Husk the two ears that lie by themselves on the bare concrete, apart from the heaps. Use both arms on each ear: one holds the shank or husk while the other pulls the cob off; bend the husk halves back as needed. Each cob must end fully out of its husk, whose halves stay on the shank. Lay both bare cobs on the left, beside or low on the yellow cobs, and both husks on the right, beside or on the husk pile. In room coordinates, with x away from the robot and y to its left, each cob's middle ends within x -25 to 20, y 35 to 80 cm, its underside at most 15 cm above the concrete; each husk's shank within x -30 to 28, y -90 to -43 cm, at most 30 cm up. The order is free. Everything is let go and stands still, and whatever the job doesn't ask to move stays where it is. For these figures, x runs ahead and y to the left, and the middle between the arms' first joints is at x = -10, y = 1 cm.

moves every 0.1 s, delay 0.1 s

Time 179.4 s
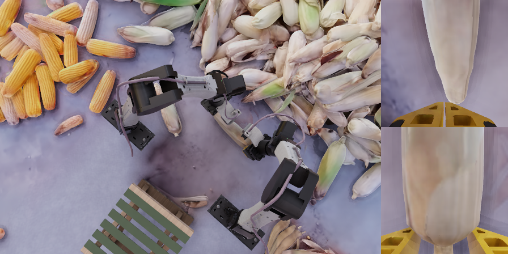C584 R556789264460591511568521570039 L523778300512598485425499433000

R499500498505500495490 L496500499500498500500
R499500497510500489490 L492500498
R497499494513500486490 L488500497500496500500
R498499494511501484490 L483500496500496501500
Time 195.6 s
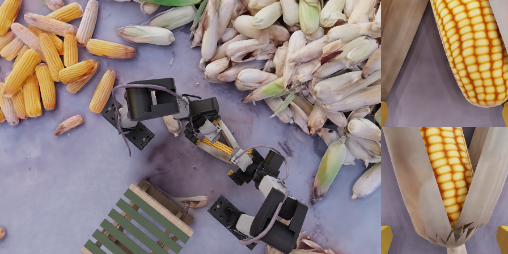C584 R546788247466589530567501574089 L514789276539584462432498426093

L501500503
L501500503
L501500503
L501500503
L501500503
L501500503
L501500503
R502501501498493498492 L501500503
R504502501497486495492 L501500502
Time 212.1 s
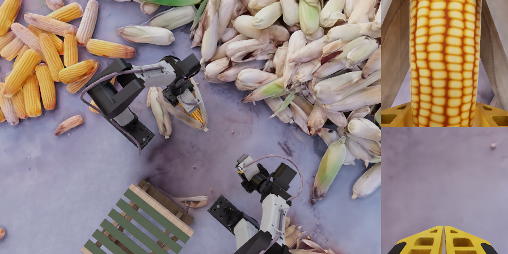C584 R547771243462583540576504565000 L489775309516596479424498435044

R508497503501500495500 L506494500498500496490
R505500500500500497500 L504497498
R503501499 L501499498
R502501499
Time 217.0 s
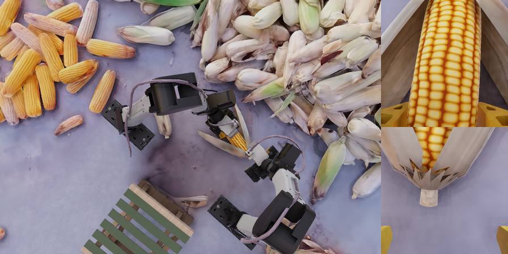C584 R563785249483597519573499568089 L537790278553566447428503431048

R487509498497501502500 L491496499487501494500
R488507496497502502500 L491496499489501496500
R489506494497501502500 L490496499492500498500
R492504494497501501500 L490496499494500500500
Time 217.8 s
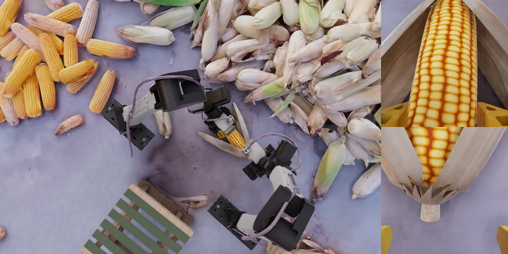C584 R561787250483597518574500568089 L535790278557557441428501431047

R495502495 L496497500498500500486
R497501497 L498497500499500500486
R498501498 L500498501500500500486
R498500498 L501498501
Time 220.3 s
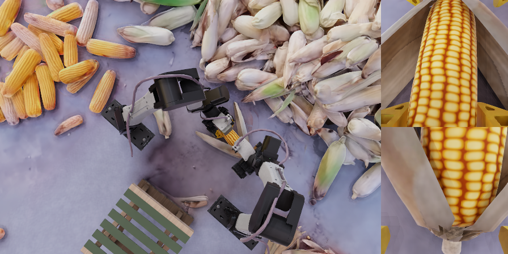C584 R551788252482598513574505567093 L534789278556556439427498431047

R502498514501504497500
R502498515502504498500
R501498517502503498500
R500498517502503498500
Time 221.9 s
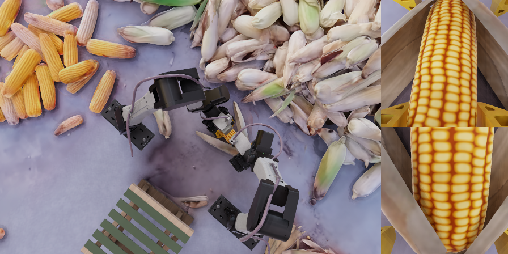C584 R550788256487598514578502563083 L534789278556557440428499431047

R499499501500500501460
R499499501500500501460
R496501498500499502460
R496500499500499502460 L500499499
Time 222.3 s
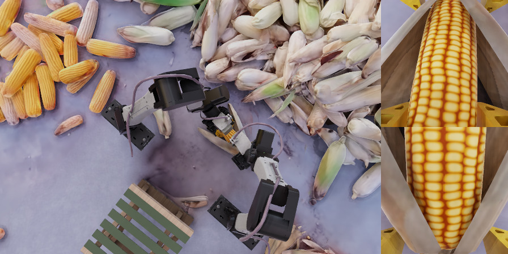C584 R551787257488598514578501563064 L534790278556557440427500432047

R496500499500499502460 L500498499
R496500499500499502460 L500498499
R496500499 L500499499
R496500500 L500499499
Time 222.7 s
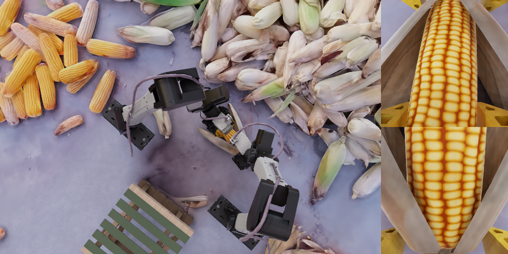C584 R551787257488598513578501563062 L534790278556557440427499431047

R496500499 L500499499
R496500499 L500499499
R496500499 L500499499
R496500499 L500499499
R496500500
R496500499
R496500499
R496500499
R496500500
R496501499
R496501500
R495501499
R499506489496500500490 L498503506501497501490
R503512479491501497490 L496507514503494503490
R504516469488502496490 L493512521505491505490
R505520462485502495490 L491515527506489507490
R505520461485502495490 L490516528507489507490
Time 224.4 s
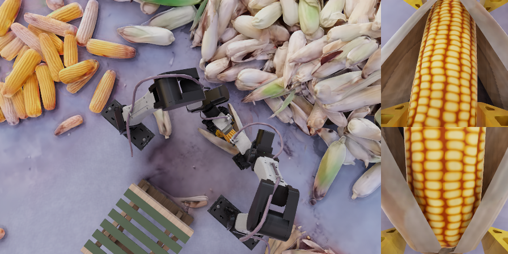C584 R551787257488598513578501563062 L534789278557557440428499431047

R505522455483502495490 L488519533508487508490
R505524451481502494490 L486521537509485510490
R506525448480502494490 L484523540510484510490
R506525449481502494490 L483524542510483511490
R506523451481502494490 L482525544510483512490
R507522453482502494490 L481527546511482512490
R507522453482502493490 L481527546511482512490
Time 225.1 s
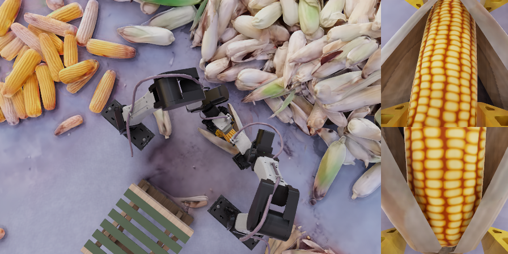C584 R551787257488598513578501563062 L534789278557556440428499431047

R507523451482502493490 L479528548512481513490
R507523452482502493490 L478530550512480514490
R507523451482502493490 L478530550513480514490
R507523451481502493490 L478531550513480514490
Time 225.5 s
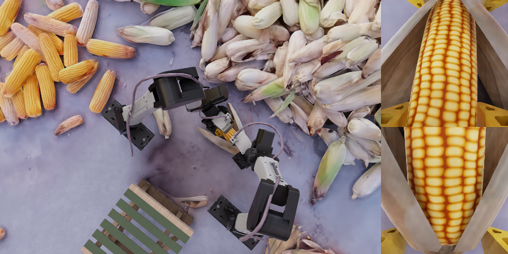C584 R551787258488598514578501563061 L533789279557556440429499430047

R507523450481501493490 L478531549513480514490
R508523450481501493490 L479531548513481514490
R508523450481501493490 L479531548513481514490
R507523450481501493490 L479531547513481514490
R508522450481501493490 L479530547513481514490
R508522449481501493490 L479531547513481514490
R508523449481501493490 L480531547513481514490
R507523449481501493490 L480531547513481514490
R507523449480501493490 L480530547513481514490
R507523449480502493490 L480531547513481514490
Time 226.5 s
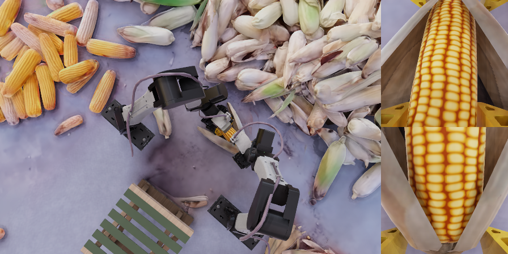C584 R551787258487598514578501563060 L533789280558556441429499429047

R508523449481501493490 L480530546513481514490
R505522450482501494460 L483529539514485512490
R497515460486500499467 L487528526516490511490
R502504484495500497481 L490525518515494509490
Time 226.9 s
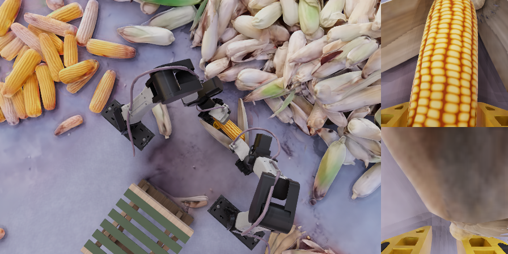C584 R551793246490599499579508561002 L530791287561558446438493422047

R506502491497500496500 L492524518515494508490
R506501492497500496500 L493524517515494508490
R507501495498500496500 L493523517514493508490
R507500496498501496500 L493523517514493508490
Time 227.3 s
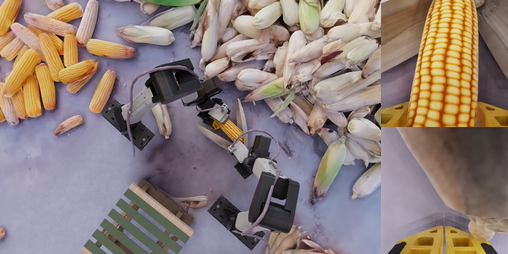C584 R551794245490599498578509562000 L530791287561559446437494423047

R506500497498501496500 L493523517514493509490
R505500498499501497500 L493523517514493509490
R506500498499501497500 L494523517514493508490
R505500499499501497500 L494523517514493508490
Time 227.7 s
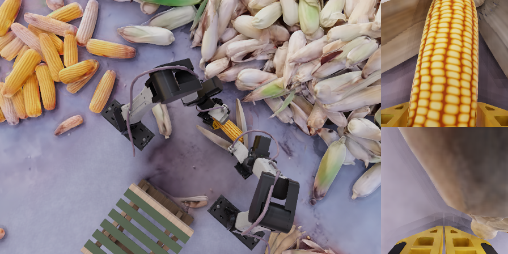C584 R551794245491600497578509562000 L530791287560559446437495423047

R505500499499501497500 L493523517514493509490
R505500499499501497500 L493523517513493509490
R505500499499501497500 L494523517514493508490
R505500499499501497500 L494523517514493508490
R505500499499501497500 L494523517514493508490
R505500499499501497500 L493523517513493509490
R505500499499501497500 L493523517513493509490
R505500499499501497500 L494523517514493508490
R500500500500500500500 L500500500500500500490
L500500500
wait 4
R501492498 L493501506507501505490
R503485497 L485501513512501511490
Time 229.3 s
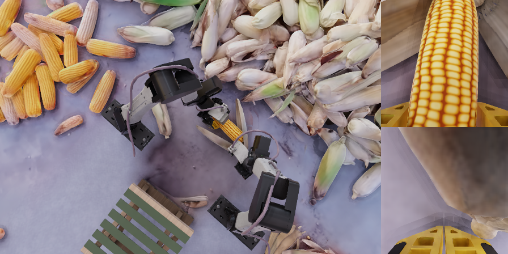C584 R551793244491600497578509562000 L529791288559560446438491422047

R504478497 L481501520517502512490
R503474505504500501500 L483501525521504511490
R501471517509500503514 L483503527523505511490
R499470525512500504507 L482504528525505512490
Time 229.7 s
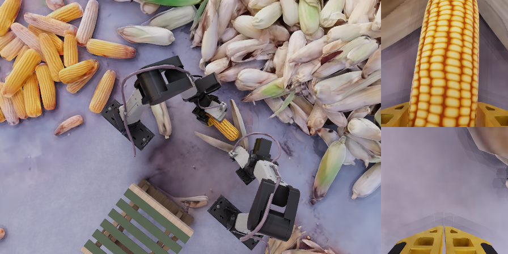C584 R553788237495599487579512561003 L521789292547575453439488421047

R498472532517502506521 L480506530525505513490
R497473538521504507517 L478507532525505514490
R495474542523505509531 L476508533526505516490
R491475542523505511522 L474508534527505517490
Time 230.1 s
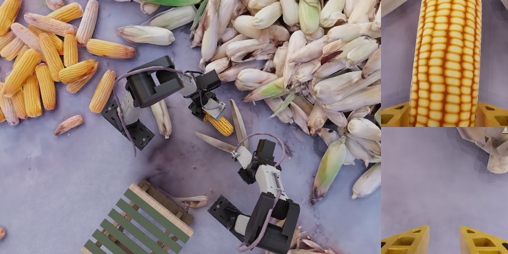C584 R554784239496600492580508560030 L516788297536586463438492422047

R488476541523506512531 L472499536522504513490
R487476543524506512522 L471490537517504509490
R486475542524507512531 L471481536512503504490
R486476538522506513522 L479474529508505499490
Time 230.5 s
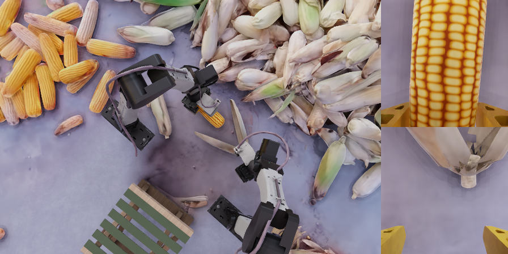C584 R554780246493599508583501555077 L504786308520596480440495420047

R486478531519505512510 L491477514504507496490
R487482526515503511500 L498478506500509493490
R488484522513501510500 L499480503498509493490
R489485521512500509500 L500479504498508492490
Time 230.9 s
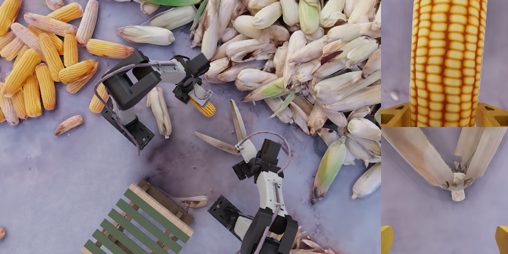C584 R553778249491599514585501552087 L497781315516597484441497420047

R490485520512500509500 L507481503498507491490
R490485520511500508500 L509483501498507490490
R490487517510499508500 L509486501498507491490
R491490513507499507500 L511486501498506490490
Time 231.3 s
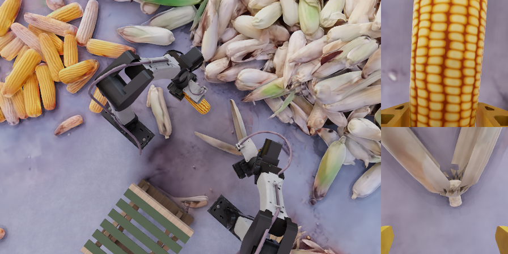C584 R553777251488597519586500551087 L492779317515598484440496420047

R493493510505499505500 L511486500498506491490
R495495508503499504500 L512487500498506491490
R498496506503499502500 L512487500498506491490
R500496505 L512486502498506490490
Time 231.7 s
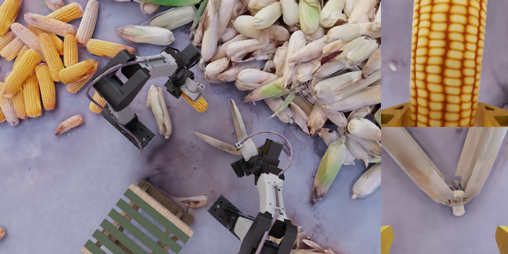C584 R550776253483596523586503552087 L489778319515598484440496420047

R501497504 L514487500498506490490
R502498503 L517487499498506490490
R502499503 L519488497498506490490
R502499502 L520488497498506490490
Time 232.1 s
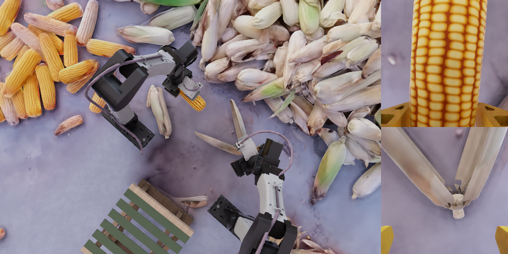C584 R550775254482595525586502552087 L488777320514598483439495421047

L520488498498505490490
L521488498498505490490
L519489497498504491490
L515492495498503493490
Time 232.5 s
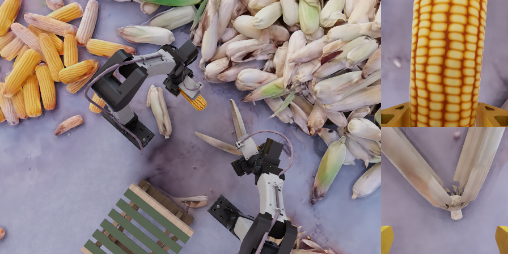C584 R550775254483595525586502552087 L490775321518597484437499422047

L509496495498502495490
L506498496498501497490
L504500496
L502500498
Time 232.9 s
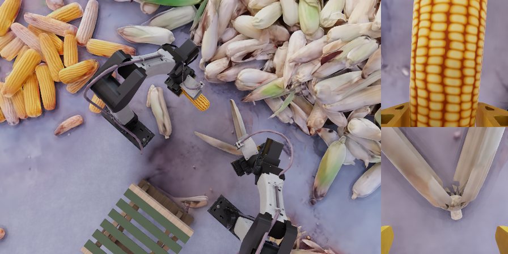C584 R550775254483595525585502552087 L492774320522596481436499423047

hold
hold
hold
R501511504500495500500 L491491507500493501490
R501522509501491501500 L483481513500486501490
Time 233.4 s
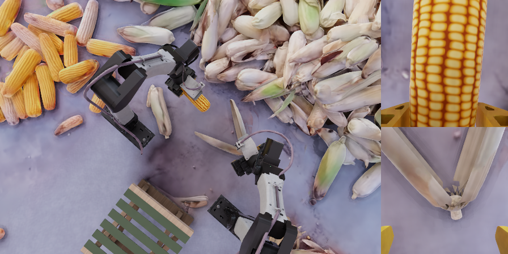C584 R551775255483595526585501553087 L492774319522596480436499423047

R500533510501487503506 L474479520501480501490
R496536508500484505506 L468483526502477500490
R491529507500486505500 L462493525501479501490
R489522507501490504500 L458501521500482503490
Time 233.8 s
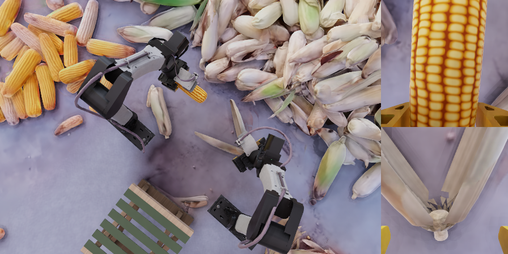C584 R553785260480595525578500562092 L485766327528595488453503412047

R487516506500494504500 L456507518498481504490
R486515504499496504500 L455509515497479504490
R486511502498497504500 L455510515497478504490
R487508499498498504500 L455509515497477504490
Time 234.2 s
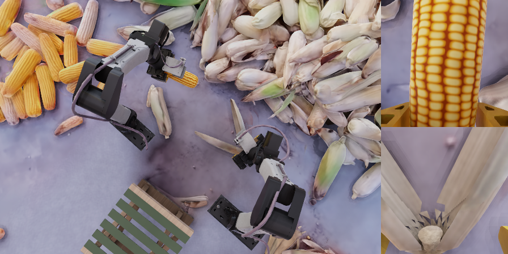C584 R552789262479594526576499565092 L473766336530595495474503404047

R489505500499499503483 L456509515497478504490
R488505500499499503483 L456510516497478504490
R488505501499499503473 L457512517497477504490
R489505500498500503481 L459514519497476504490
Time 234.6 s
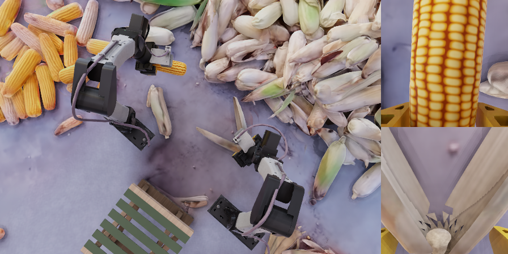C584 R551789263478594527575499567068 L461766342529596501496503400047

R490505499498500503460 L465524516497481503490
R490506498497500503460 L471532514497485503490
R490506497497500504460 L480542506496491502490
R491506496497500504476 L487548496494494502490
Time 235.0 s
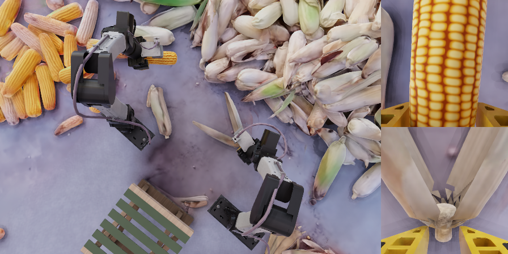C584 R551788264478594527575498566008 L453773351528596509512505401047

R490506495497500504492 L491545488493496502490
R490506495497500504500 L491540481492496502490
R491504496498500503500 L491534482493496502490
R494503497 L492531483493497502490
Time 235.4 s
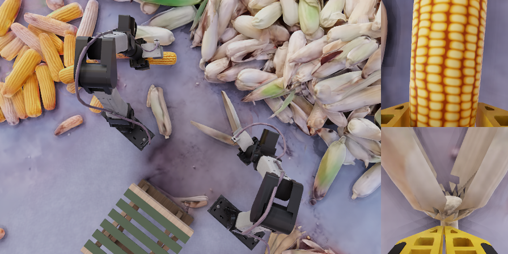C584 R549789263477594525575500566000 L453783352528596509512506401047

R498493495 L492524482493496502490
R501485493 L491518482493496502490
R504477493 L492514483494496502490
R510470498504500499500 L492513484494497502490
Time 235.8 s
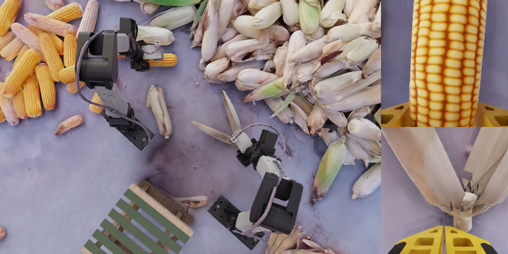C584 R547788260474594521575506566000 L453786352528596508512505401047

R510476502505500498500 L492513484494497502490
R511478502504499498500 L492513483494497502518
R510479501503499498500 L492511486495497502518
R511477502505499497500 L493509488495498503513
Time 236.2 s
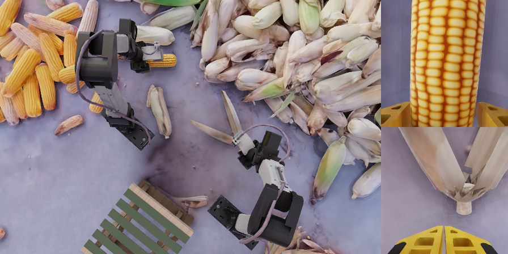C584 R549783258473594521575507566000 L452788349528596506514502401063

R510481506506499497500 L495505494497499503500
R509483504505499497500 L496502498
R509485502504499497500 L498501499
R510483502504499497500 L499501499
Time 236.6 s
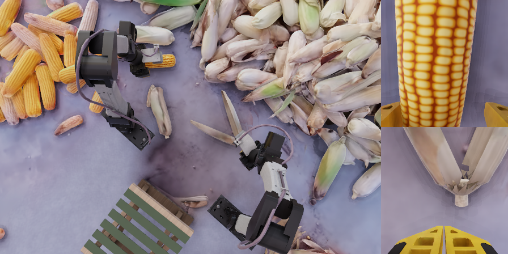C584 R549779258473594522575506566000 L451789348526596504515500401064

R510482503504499497500
R510483503504499497500
R510483504505499497500
R509486504504499497500
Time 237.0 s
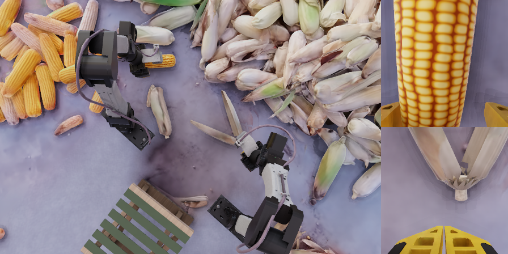C584 R550776258474594522575506566000 L451789348526597504515500401064

R508489505504499497500
R507491505504499497500
R507491504504499498500
R506491503503499498500
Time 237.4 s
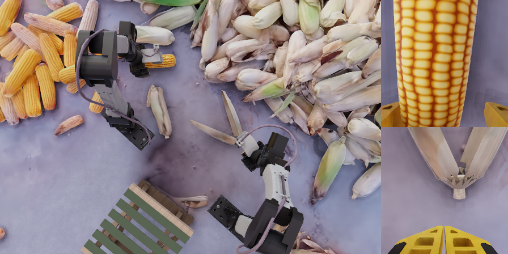C584 R551776258474594523575505566000 L451789348526597504515500401064

R507491503504499498500
R506493504503499498500
R504496502
R501499501
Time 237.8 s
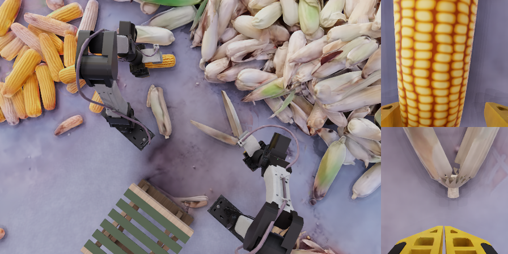C584 R552774259475593525574502567000 L451789348526597504515500401064

hold
hold
R489500506500498499514 L499491500
R477501512500495499510 L498483500
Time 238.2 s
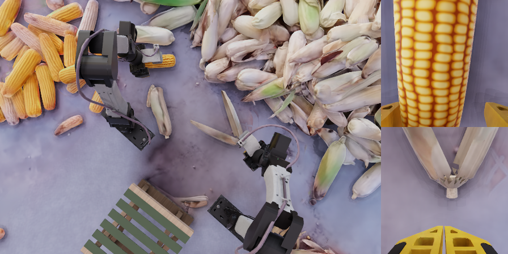C584 R552774259475593525574502567003 L451789347526597503515499401064

R468501517499493499516 L497475503
R466503520498493498508 L496468512506500499500
R468505520497495498515 L495465515507500499500
R468510517496495498511 L495465516508500499500
